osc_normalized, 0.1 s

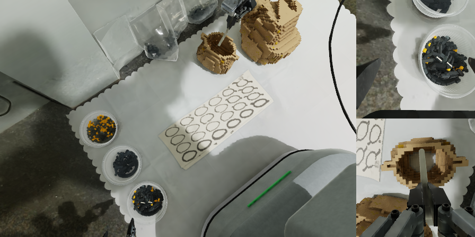R 506 -249 220, -3 10 -99, 97 26 0, 8. L 201 425 122, 50 -33 -80, -14 -94 30, 101. Camera 244 164 790, 18 -13 -97, -60 -80 0

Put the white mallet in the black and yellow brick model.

[0.011, -0.016, -0.003, -0.008, -0.003, 0.004, 1.00, 0.000, 0.000, 0.000, 0.000, 0.000, 0.000, -1.00]
